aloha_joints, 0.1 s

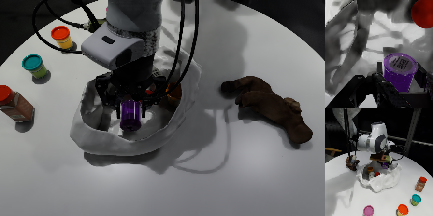R joints 8 58 -10 -85 0 161 -4, 772 -20 82, 30 -12 -95, -11 98 -16, 47. Camera 1008 52 563, -46 0 -89, -1 100 0
[0.133, 1.007, -0.173, -1.486, 0.004, 2.808, -0.074, 0.56]

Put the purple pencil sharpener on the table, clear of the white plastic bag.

[0.179, 0.836, -0.215, -1.657, -0.017, 2.790, -0.051, 0.08]
